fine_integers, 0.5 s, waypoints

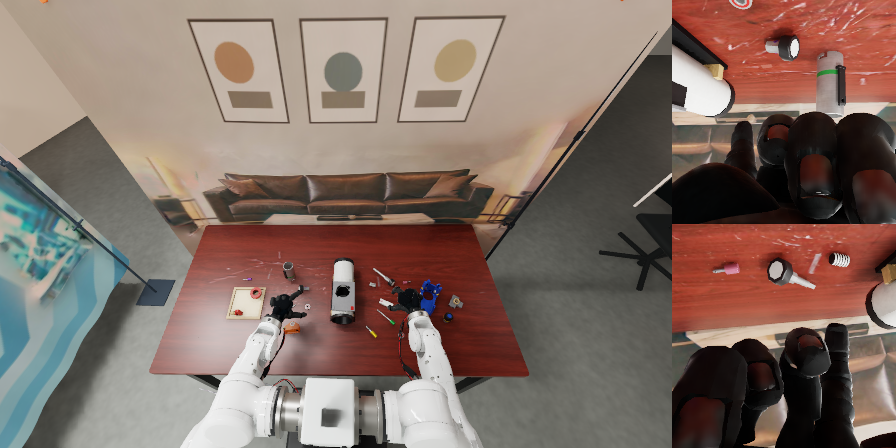R 443 -240 130, 17 62 -76, -94 33 5, 58, tips -69 -119 166, -40 -186 169, -30 -151 102, -14 -149 95, -3 -130 70. L 407 175 132, 27 -59 -76, 96 26 13, 74, tips -60 110 204, -35 197 198, -1 133 118, 2 131 100, 14 126 83. Camera -71 -30 1282, 63 4 -77, 4 -100 -2
44252,-24019,13014,-14503,20789,5947,5751,-6906,-11870,16616,-3952,-18639,16915,-3022,-15070,10178,-1383,-14913,9513,-259,-13006,6954,40742,17452,13157,15515,19355,-4111,7427,-6038,11043,20393,-3535,19701,19840,-90,13310,11776,218,13135,9958,1433,12584,8336

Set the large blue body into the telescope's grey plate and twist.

43224,-41655,11299,-11571,24721,2627,5989,-6891,-11887,16620,-3915,-18594,16903,-3022,-15070,10178,-1383,-14913,9513,-259,-13006,6954,41204,24990,23865,22749,16644,-4973,7498,-6038,11043,20393,-3536,19701,19839,-90,13310,11776,218,13135,9958,1434,12584,8336
